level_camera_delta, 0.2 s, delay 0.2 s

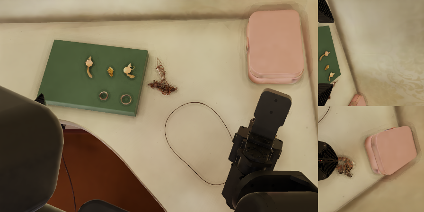R 139 835 285, 26 75 61, 92 0 -40, 0. L -308 680 330, 49 30 82, 86 -2 -51, 105. Camera 870, -8 93 37, 100 9 0

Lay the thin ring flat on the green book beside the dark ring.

R501491501500500500500 L500500500500500500489
